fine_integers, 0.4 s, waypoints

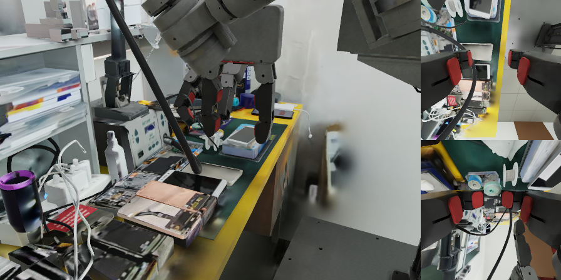R 473 48 81, 0 69 -73, -100 -1 -1, 11. L 290 155 132, -1 0 -100, -100 -8 1, 106. Camera -9 860 438, 43 -81 -39, -88 -47 0
47294,4795,8102,-17839,17672,7033,1059,29005,15475,13167,23003,-21256,-65,10600

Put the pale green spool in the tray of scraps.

48135,6018,6236,-17449,17996,6878,145,28772,15288,13212,22981,-21266,-36,10562
